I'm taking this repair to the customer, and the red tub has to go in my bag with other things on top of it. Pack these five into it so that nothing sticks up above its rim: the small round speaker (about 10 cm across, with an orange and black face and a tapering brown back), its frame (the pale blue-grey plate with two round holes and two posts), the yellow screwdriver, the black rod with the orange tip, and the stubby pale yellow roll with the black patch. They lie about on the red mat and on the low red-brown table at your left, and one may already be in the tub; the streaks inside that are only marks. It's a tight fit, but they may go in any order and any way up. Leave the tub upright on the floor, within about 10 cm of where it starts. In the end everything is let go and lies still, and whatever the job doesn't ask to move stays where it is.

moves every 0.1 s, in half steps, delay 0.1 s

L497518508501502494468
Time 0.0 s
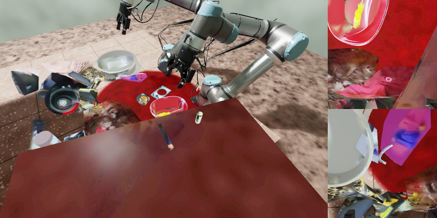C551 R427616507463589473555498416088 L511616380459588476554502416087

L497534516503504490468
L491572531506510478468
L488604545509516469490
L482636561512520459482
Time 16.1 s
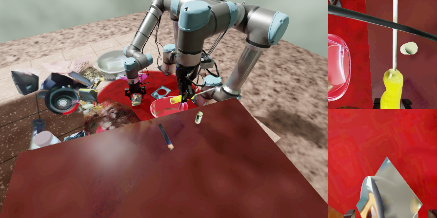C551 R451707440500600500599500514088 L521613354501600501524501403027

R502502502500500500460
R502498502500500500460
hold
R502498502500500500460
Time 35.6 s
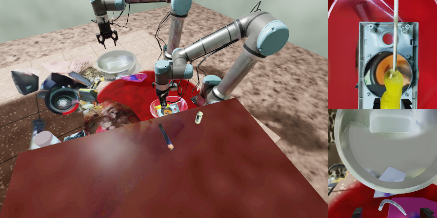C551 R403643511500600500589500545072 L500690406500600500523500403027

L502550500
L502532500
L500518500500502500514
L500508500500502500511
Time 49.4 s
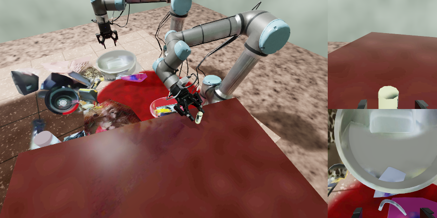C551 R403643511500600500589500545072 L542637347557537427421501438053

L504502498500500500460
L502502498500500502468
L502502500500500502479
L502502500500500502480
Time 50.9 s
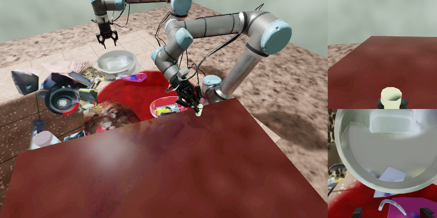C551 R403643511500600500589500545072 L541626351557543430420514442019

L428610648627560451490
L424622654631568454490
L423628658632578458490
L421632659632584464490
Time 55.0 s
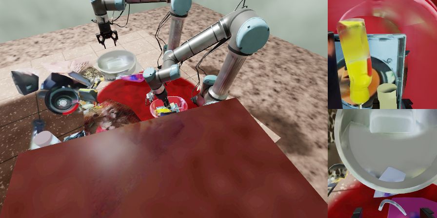C551 R403643511500600500589500545072 L511699418536593508478500598029

L500478498
L500456498
L502408498
L502366498500500504500
L519332492496500520540
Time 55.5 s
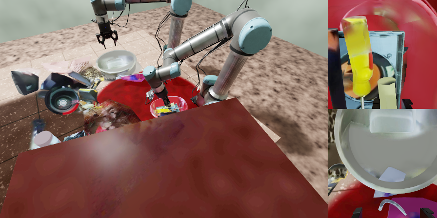C551 R403643511500600500589500545072 L511694418536593508478500598029

L536310483493500533540
L554308477489500549540
L569310470486500561540
L567342472487500557540
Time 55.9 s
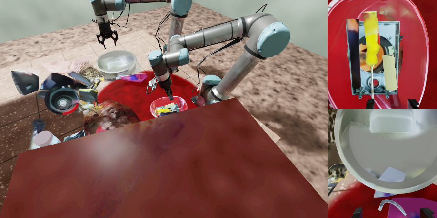C551 R403643511500600500589500545072 L515673416525597506478500598050

L560370475487498551530
L544414482491498535518
L527448488494498522518
L515472493497500512506
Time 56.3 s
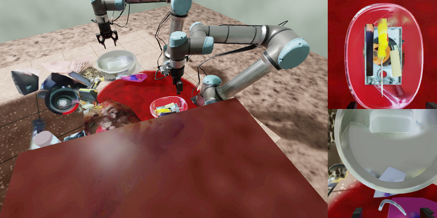C551 R403643511500600500589500545072 L521656413504600501478500598084

L506488497499500506500
L504494498
hold
hold
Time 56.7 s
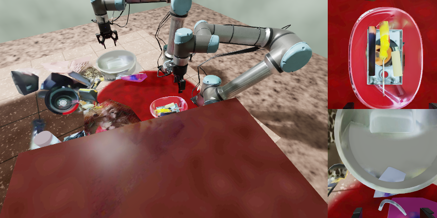C551 R403643511500600500589500545072 L523653413500600500478500597087

hold
hold
hold
hold
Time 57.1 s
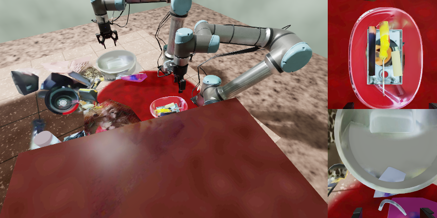C551 R403643511500600500589500545072 L523653413500600500478500597087

hold
hold
hold
hold
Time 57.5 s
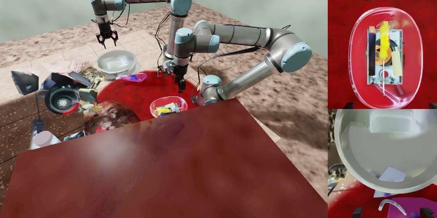C551 R403643511500600500589500545072 L523653412500600500478500597087

hold
hold
hold
hold
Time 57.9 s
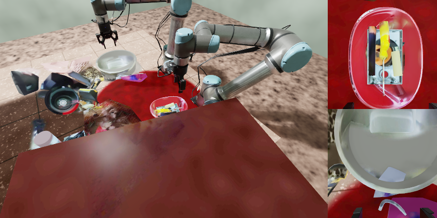C551 R403643511500600500589500545072 L523653412500600500478500597087

done
